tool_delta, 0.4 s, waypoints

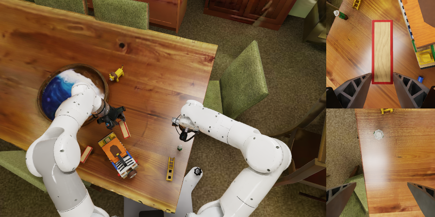R 104 1113 385, 0 99 15, -94 -5 33, 78. L -220 1074 410, 36 93 -1, -88 33 -34, 31. Camera 1285, -1 91 41, 100 1 0

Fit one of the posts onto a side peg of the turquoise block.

R525533487495497472467 L563438592511541433488
